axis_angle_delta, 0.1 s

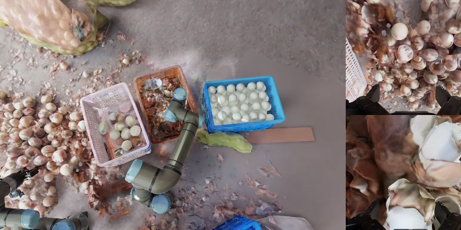R 559 -570 236, -1 1 -100, 87 48 0, 86. L 374 360 419, 46 -1 -89, 0 100 -1, 88. Camera 110 -401 1612, 30 -9 -95, -25 -97 1

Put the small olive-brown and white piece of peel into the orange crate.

right position: -0.3 1.3 4.4; rotation: -0.43 -0.88 0.19 0.4; gripper: 8.6
